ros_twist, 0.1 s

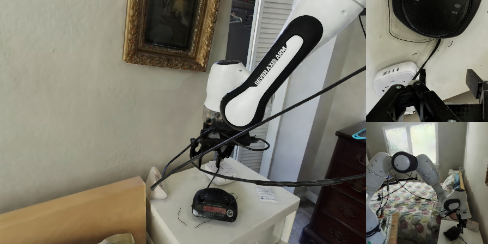R 655 -71 117, 13 -12 -98, 82 57 4, 59. Camera 431 538 492, 45 -83 -33, -88 -48 3

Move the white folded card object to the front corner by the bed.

twist: {linear: {x: 0.125, y: 0.066, z: 0.017}, angular: {x: -0.09, y: -0.04, z: 0.07}}
gripper: {position: 0.059}
